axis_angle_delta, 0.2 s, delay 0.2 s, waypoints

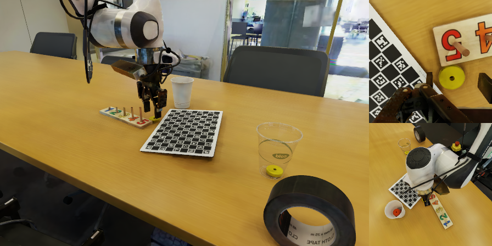R 635 16 31, -1 0 -100, 46 89 0, 63. Camera -9 -370 352, 83 35 -43, 39 -92 1

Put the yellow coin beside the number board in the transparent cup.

position: 0.6 0.5 -0.2; rotation: -0.10 -0.54 -0.84 0.9; gripper: 6.3
